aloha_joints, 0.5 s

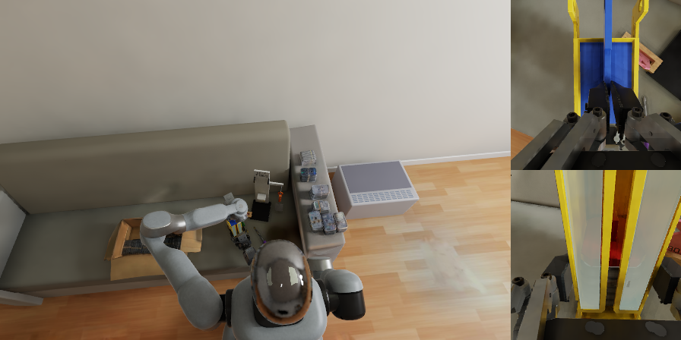R joints -38 86 -59 55 37 26 43, 488 155 60, 90 38 -22, 39 -92 0, 63. L joints -24 -55 83 -100 -150 -8 -69, 498 157 199, 31 14 -94, 40 -92 0, 8. Camera -102 50 1534, 56 -3 -83, -9 -100 -3
[-0.420, -0.965, 1.443, -1.750, -2.622, -0.139, -1.206, 0.08, -0.665, 1.495, -1.027, 0.955, 0.654, 0.454, 0.745, 0.64]

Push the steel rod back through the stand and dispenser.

[-0.420, -0.964, 1.443, -1.748, -2.620, -0.139, -1.202, 0.23, -0.663, 1.494, -1.030, 0.955, 0.653, 0.450, 0.743, 0.85]
